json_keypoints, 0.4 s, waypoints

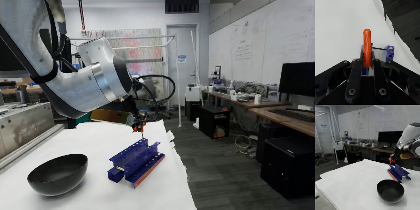R 666 -89 144, 47 -18 -86, -36 -93 0, 17. Camera 102 -216 362, 97 7 -22, 6 -100 -5
{"arm": {"points": [609.7, -67.4, 247.3, 672.7, -71.9, 143.6, 659.5, -106.5, 143.7]}}

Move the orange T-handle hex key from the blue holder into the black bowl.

{"arm": {"points": [603.2, -59.2, 355.1, 662.9, -71.4, 251.2, 655.6, -90.4, 251.3]}}
